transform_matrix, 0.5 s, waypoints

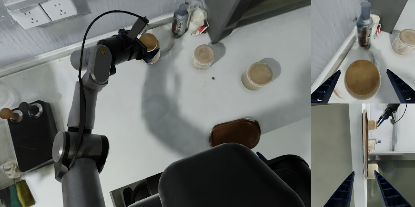R 24 -340 5, 98 17 -7, 7 1 100, 42. L 570 -82 120, 32 -73 -61, -91 -41 1, 97. Camera 172 30 919, 20 -7 -98, -34 -94 0
right matrix: -0.175 0.068 0.982 0.024 0.984 0.014 0.175 -0.340 -0.002 0.998 -0.069 0.005; gripper: 0.042
left matrix: 0.254 -0.914 0.316 0.570 -0.556 -0.405 -0.726 -0.082 0.791 0.008 -0.611 0.120; gripper: 0.097

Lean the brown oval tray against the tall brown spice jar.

right matrix: -0.165 -0.002 0.986 0.071 0.986 -0.003 0.165 -0.330 0.003 1.000 0.003 0.002; gripper: 0.036
left matrix: 0.330 -0.850 0.411 0.519 -0.532 -0.527 -0.662 0.015 0.779 0.000 -0.627 0.167; gripper: 0.098
